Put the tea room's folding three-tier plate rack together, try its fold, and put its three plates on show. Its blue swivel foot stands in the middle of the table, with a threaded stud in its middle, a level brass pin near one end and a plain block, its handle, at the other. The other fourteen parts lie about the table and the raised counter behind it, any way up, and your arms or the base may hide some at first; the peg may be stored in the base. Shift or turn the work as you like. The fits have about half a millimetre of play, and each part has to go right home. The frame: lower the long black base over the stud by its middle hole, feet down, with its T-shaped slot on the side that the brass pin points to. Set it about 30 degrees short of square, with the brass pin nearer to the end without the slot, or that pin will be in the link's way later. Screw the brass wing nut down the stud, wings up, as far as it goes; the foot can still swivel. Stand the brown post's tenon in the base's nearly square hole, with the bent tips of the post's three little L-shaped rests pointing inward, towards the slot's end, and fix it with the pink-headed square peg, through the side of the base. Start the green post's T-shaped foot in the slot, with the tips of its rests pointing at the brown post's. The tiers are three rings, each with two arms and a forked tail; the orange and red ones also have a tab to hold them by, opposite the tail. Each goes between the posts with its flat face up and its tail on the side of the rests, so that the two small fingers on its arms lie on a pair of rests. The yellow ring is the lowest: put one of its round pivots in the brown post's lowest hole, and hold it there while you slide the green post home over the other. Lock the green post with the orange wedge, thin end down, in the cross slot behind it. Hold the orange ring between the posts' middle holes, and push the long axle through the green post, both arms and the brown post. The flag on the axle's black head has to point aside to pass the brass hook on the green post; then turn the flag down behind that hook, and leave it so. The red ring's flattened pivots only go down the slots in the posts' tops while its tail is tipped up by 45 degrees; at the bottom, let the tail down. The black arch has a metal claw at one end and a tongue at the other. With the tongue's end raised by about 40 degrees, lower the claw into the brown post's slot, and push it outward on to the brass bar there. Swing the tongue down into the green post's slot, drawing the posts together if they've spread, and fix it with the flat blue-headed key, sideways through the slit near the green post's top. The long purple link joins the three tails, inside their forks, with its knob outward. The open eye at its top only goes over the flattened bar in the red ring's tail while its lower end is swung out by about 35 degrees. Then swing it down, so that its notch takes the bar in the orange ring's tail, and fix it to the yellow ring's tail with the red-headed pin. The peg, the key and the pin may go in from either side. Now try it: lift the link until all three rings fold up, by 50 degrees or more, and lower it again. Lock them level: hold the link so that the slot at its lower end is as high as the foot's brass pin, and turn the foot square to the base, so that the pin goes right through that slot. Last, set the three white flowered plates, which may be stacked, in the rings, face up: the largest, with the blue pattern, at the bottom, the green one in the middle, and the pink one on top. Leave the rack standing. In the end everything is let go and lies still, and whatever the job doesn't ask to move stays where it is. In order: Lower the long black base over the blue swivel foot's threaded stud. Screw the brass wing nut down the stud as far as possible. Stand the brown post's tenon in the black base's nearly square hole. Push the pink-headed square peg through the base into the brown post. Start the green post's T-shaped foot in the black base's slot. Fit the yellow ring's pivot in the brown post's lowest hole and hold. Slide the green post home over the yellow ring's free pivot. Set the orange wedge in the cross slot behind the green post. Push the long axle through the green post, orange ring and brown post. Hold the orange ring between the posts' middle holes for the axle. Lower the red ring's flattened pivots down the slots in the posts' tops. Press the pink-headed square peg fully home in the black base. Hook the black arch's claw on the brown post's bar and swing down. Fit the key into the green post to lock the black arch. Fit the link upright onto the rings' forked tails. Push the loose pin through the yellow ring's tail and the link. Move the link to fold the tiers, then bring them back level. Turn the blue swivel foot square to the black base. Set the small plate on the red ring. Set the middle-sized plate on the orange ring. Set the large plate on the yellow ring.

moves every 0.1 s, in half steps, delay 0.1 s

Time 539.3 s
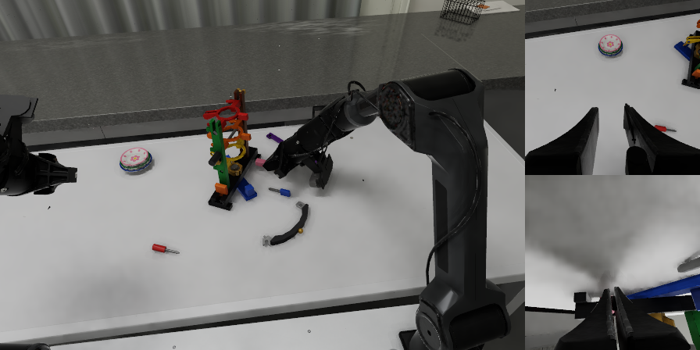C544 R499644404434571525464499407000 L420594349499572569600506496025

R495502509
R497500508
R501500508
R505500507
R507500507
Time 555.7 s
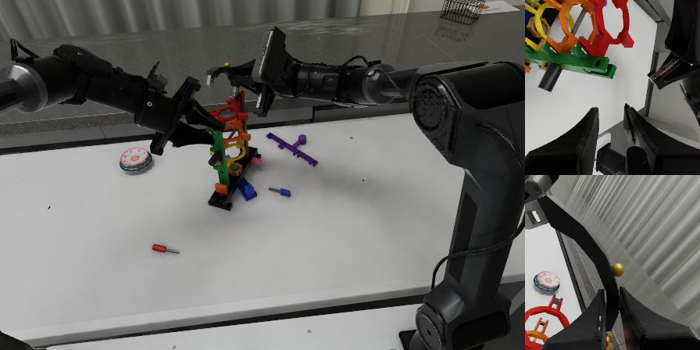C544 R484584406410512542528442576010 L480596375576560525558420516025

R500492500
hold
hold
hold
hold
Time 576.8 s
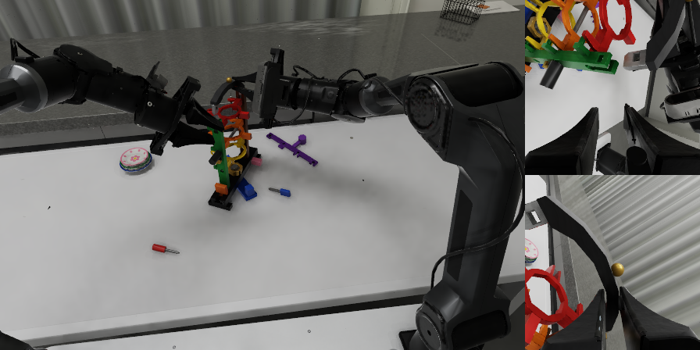C544 R485590408412507548518414547010 L480596375576560525558420517025

R496504488505500495491
R496502488
R497502490
R497502490
R497502490
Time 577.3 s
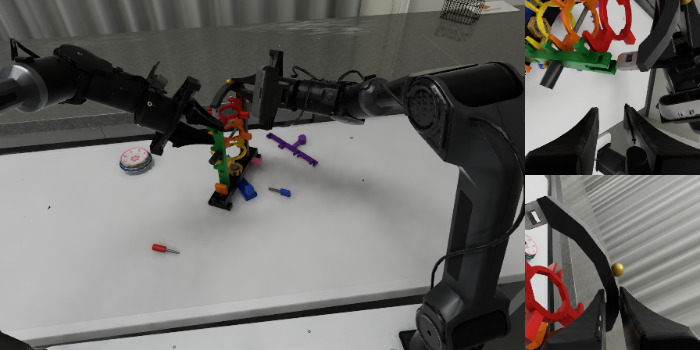C544 R485590407413507548517412544010 L480596375576560525558420517025

R497502492
R498502496
hold
hold
hold
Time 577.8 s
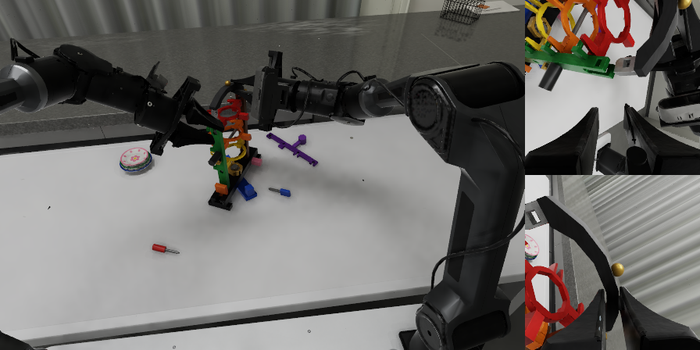C544 R484590406413508548516411544010 L480596375576560525558420517025

R500500498
R498500498
R498500496
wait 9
R500500498
R499500496
hold
hold
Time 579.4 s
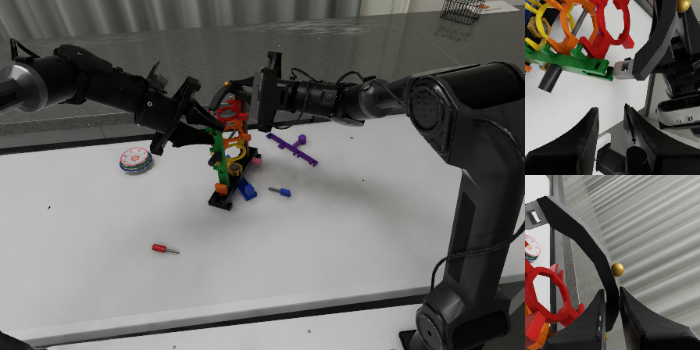C544 R484590405413508548516412544010 L480596375576560525558420517025

hold
R500500498
R500502498504500499491
R500502498508500497491
R498502496508500497491
R498502496508500497491
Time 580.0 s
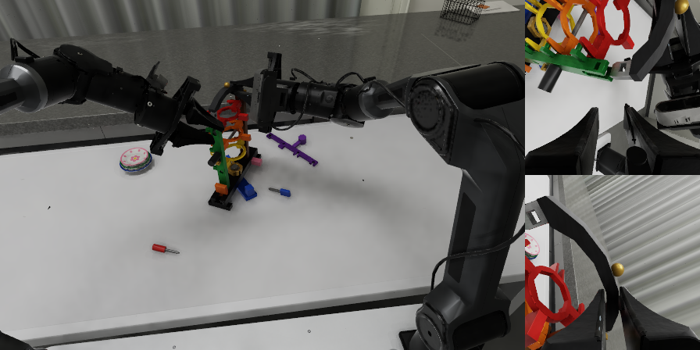C544 R484590405413507548515410541010 L480596375576560525558420517025

R498504496510500497491
R499504496512500496491
R499502496510500497491
hold
hold
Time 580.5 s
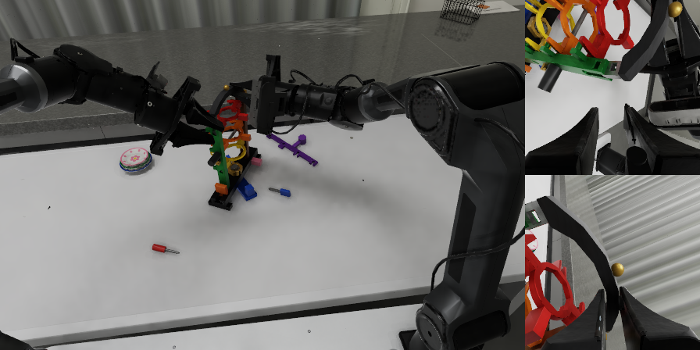C544 R484591405413507549513408536010 L480596375576560525558420517025

hold
hold
R498502496506500497491
R499504496512502496491
R499506496517502494491
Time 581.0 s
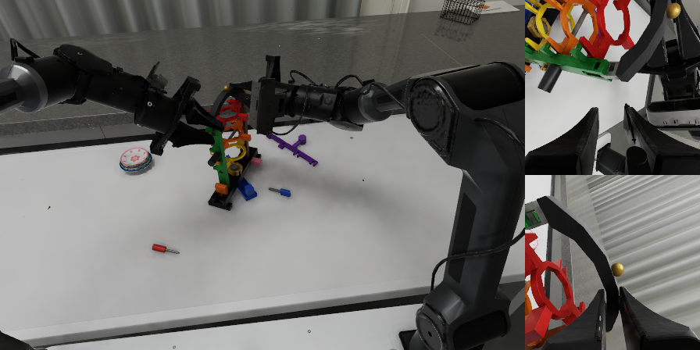C544 R484591404413506550512407534010 L480596375576560525558420517025

R498506496519500493491
R498504496511500494491
R498502496506498497491
hold
hold
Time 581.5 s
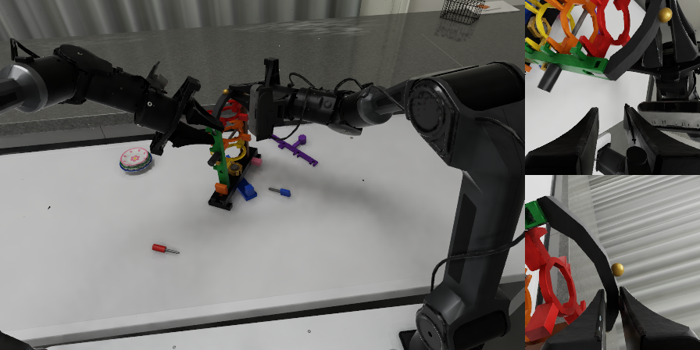C544 R484592404414505551510404526010 L480596375576560525558420517025

R498500498502498500514
R498500498502498500512
R498500498502498500508
hold
hold
hold
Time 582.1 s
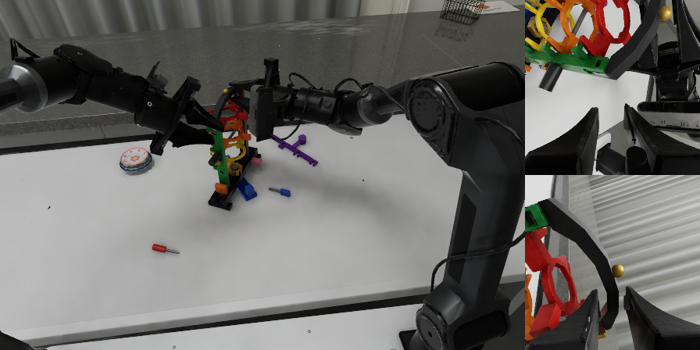C544 R484592404414505551509404525021 L480596375576560525558420517025

hold
hold
R516500496
R529500490
R542500480
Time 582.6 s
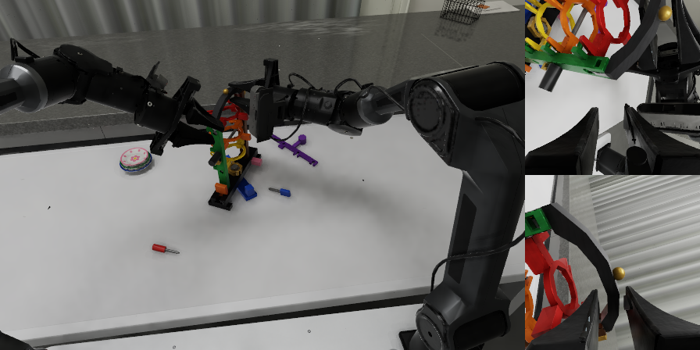C544 R484592402413505549509404526021 L480596375576560525558420517025

R553496477
R556502479486506504500
R552510481472510506500
R545518488461512509500 L481500492507500509500
R539522493457514510500 L462502487512498519500
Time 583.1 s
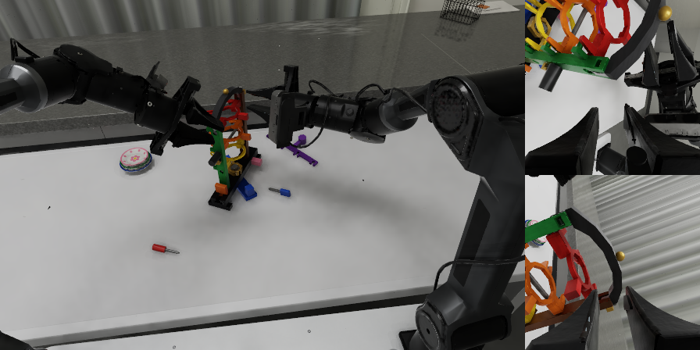C544 R493593398414508550511406533021 L480596375576560525558420516025

R536528499455516510500 L443504479516498528500
R536532501455518510500 L432508475518496532500
R536538499453518508500 L420510472519496538500
R538544499451518508500 L412512473521494540500
R538550497449518509500 L406512476524492543500
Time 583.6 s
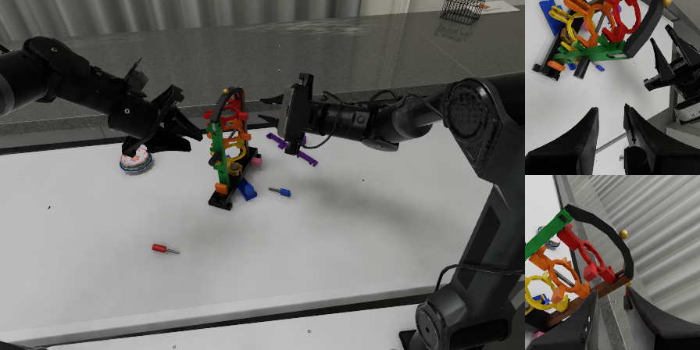C544 R499598396418517555522421558021 L469595368564570531572431506025

R538556495449518509500 L404514478524492543500
R528542496464512505500 L431514493516492530500
R529548494464512505500 L429514495516492532500
R531556492460512505500 L420514492521490536500
R525546493468510504500 L433512499518492530500
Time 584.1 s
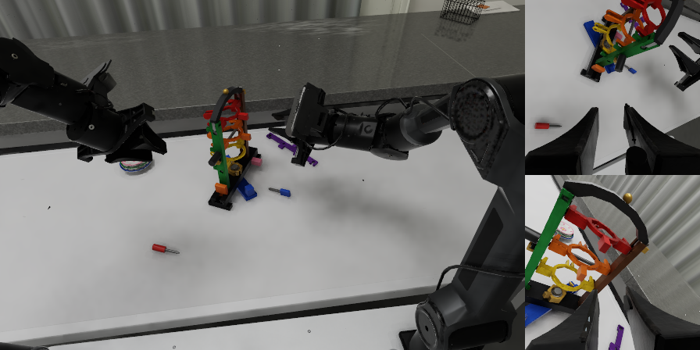C544 R504605394421527555532442575021 L455594361547578541586449498025

R527556490466512502500 L427512499518492532500
R530568484460512503500 L417512499521492538500
R527558488466510500500 L430512505518492532500
R526566484462510501500 L422510504521492536500
R527578478456510502500 L413510501525492539500
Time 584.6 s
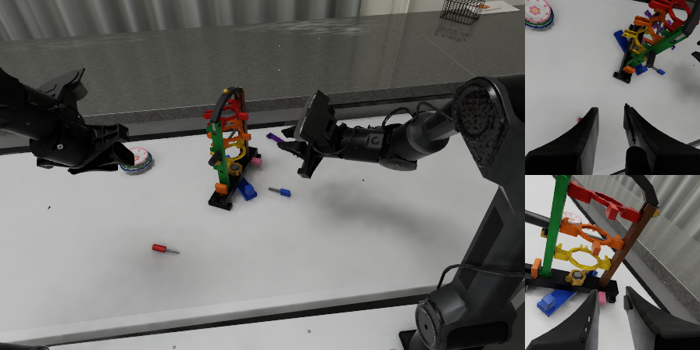C544 R508613391423536553539460583021 L444594355532581550594466496025

R524570481464508501500 L426510508520494532500
R525574479462508501500 L424506508521496536500
R525576477462508501500 L422506506521496538500
R523572477464508501500 L426506508521496538500
R519568477470506500500 L435504512519496534500
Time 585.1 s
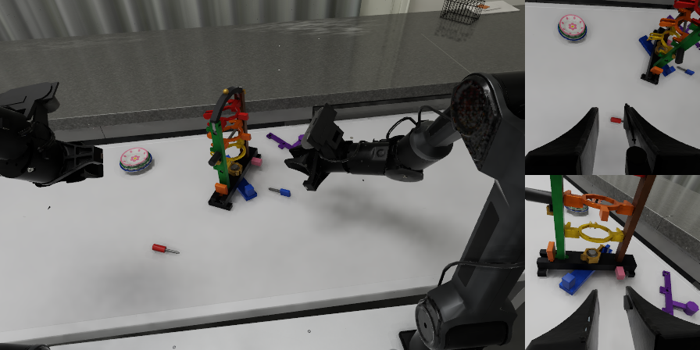C544 R512623387425545548544480587021 L432594350517579559598483495025

R516562480474504499500 L444502517516498530500
R514558480478504499500 L448502519516498526500
R512552482480504501500 L454502520513498524500
R510546483484502500500 L459502524511498523500
R510540487486502500500 L461500525511498523500
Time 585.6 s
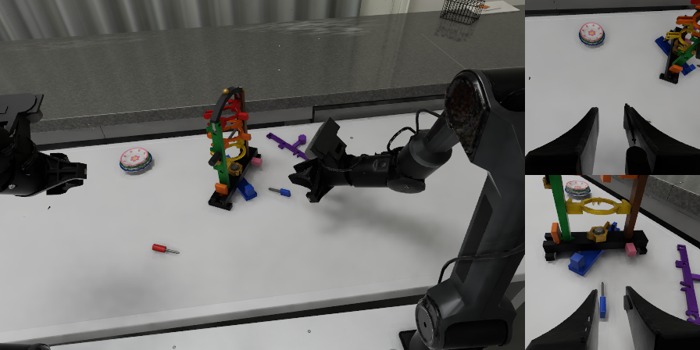C544 R513631384426550545547492588021 L426594347508577564600493495025

R508536487488502500500 L461500525511498521500
R508536487488502500500 L461500525511498521500
R508536485488502502500 L463502525511498521500
R506530487488500502500 L465502527511498519500
R505524489492500501500 L469500528508500517500
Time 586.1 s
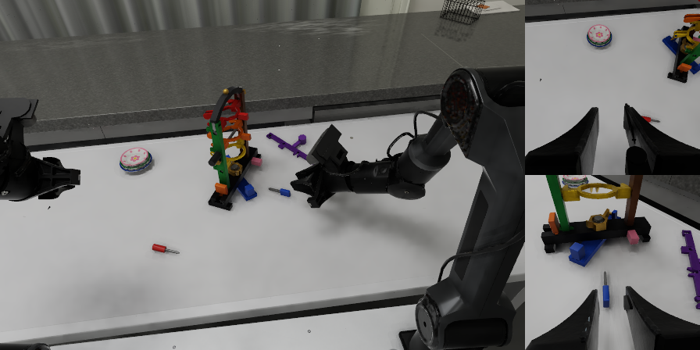C544 R515635383426552544550497587021 L423594346504575566600498495025

R503520490494498499500 L474500530508500515500
R503518490494498499500 L476500531508500515500
R503518490494498499500 L478500531508500513500
R503518490494498499500 L478500531508498513500
R503516490 L481498527506500511500
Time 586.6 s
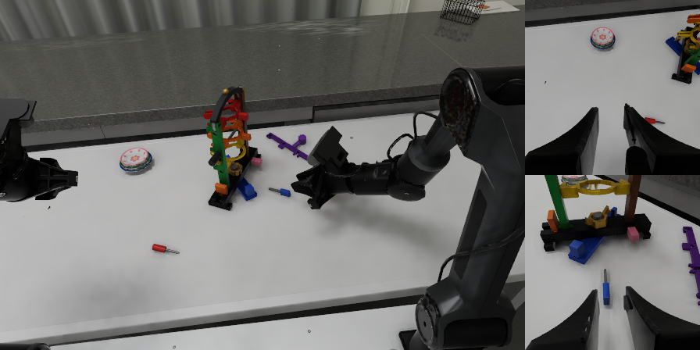C544 R515636383426552543550498587021 L422594347503574567600501495025

R501510492 L486498520505500507500
R499506494 L491500511
R499502496 L497500506
hold
hold
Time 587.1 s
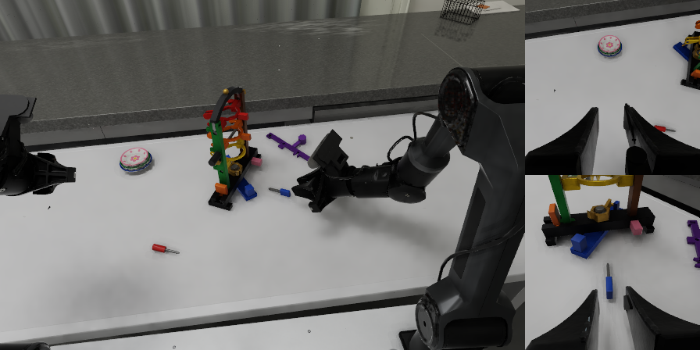C544 R515637382426553542549500587021 L420593349499572570600505495025

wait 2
R489510506
R479520511
R474524516
R474516519
R479508521
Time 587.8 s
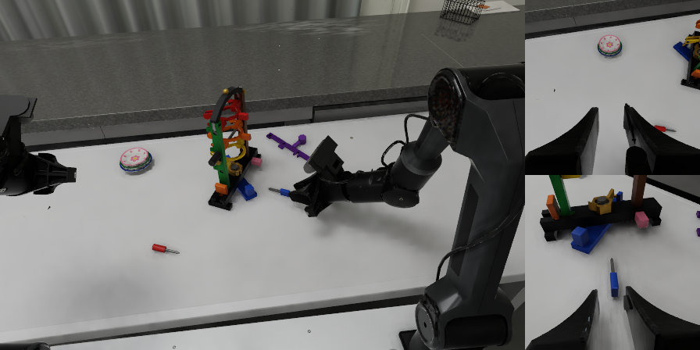C544 R512642382426554540549502587021 L420594349499572569600505495025

R480504519
R482504518
R482502518
R482502518506500501500
R482500516506500501500
